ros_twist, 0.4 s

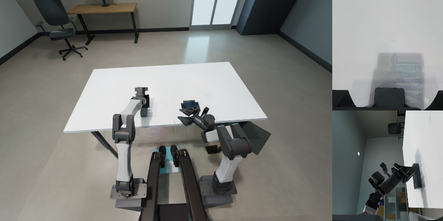R 394 -64 135, 70 71 6, -1 10 -99, 74. L 577 197 16, 70 3 -72, 2 -100 -2, 42. Camera -120 27 810, 63 0 -78, -3 -100 -2

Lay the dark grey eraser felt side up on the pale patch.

right_twist: {linear: {x: 0.000, y: 0.000, z: 0.000}, angular: {x: 0.00, y: 0.00, z: 0.00}}
right_gripper: {position: 0.074}
left_twist: {linear: {x: 0.001, y: 0.002, z: -0.001}, angular: {x: 0.00, y: 0.00, z: 0.00}}
left_gripper: {position: 0.000}
